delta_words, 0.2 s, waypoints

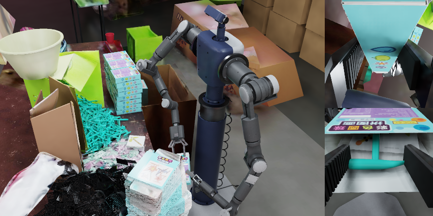R 106 1401 1515, 8 60 -80, -97 24 8, 58. L 157 1430 1394, -66 -8 75, -24 -92 -31, 35. Camera 1329, 0 56 83, 100 0 0

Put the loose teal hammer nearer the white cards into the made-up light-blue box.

R down 4 near 14 tipaway 0 close 10 L left 2 up 2 away 1 tipaway 0 close 3
